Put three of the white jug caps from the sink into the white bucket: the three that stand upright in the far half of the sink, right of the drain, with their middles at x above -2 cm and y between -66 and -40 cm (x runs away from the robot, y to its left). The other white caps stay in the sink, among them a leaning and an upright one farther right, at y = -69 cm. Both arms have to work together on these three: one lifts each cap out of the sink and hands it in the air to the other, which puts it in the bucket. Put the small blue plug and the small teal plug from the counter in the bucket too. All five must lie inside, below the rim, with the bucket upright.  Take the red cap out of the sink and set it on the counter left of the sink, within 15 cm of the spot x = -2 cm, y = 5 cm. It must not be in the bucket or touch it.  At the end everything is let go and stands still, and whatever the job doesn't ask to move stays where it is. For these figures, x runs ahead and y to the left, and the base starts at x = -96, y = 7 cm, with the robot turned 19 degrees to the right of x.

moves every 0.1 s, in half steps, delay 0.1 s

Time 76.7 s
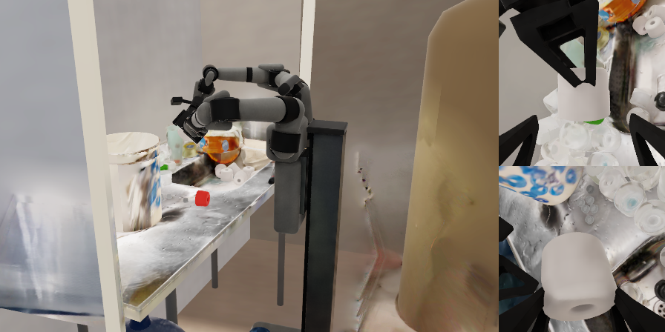C520 R444639746473573438465553577047e536591778 L445633734480539590574566488078e485585615

R495500504 L495502497
R495500504 L494504496
R494500502 L495500497
R497500503
hold
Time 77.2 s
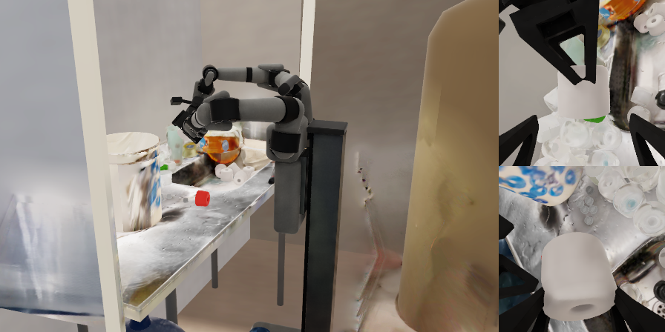C520 R444639746473573438465553578047e536591778 L444634734480539590574566488078e485586615

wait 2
L496512514
L490524528
L488532542501502497500
L490528547
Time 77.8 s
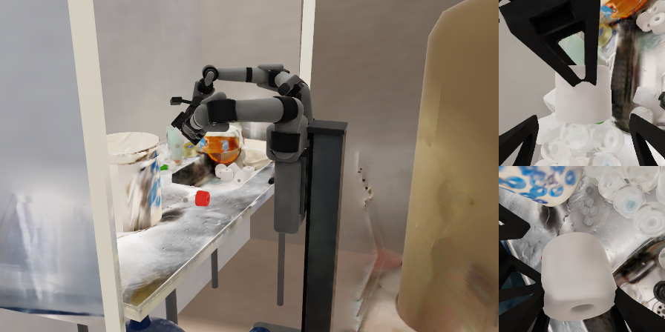C520 R444639746472573438465553578047e536591778 L443636737479539590574566489078e482587617

L492522547
L496520546
L499510528500500500460
L500504513500500500460
